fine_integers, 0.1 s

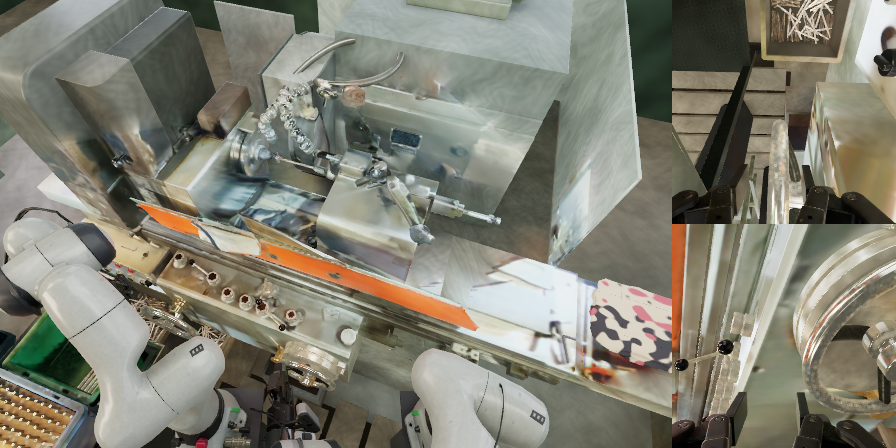R 131 137 -5, 95 13 -27, -23 -28 -93, 44. L 352 684 -50, -14 -49 -86, 95 -30 2, 48. Camera -146 -50 1169, 57 2 -82, 2 -100 -2
13137,13719,-467,-16748,11290,-11415,4397,35207,68407,-4957,22242,16214,-5883,4809

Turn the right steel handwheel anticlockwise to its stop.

11684,12368,-3852,-17272,11713,-11240,4445,35205,68390,-4929,22239,16217,-5882,4814
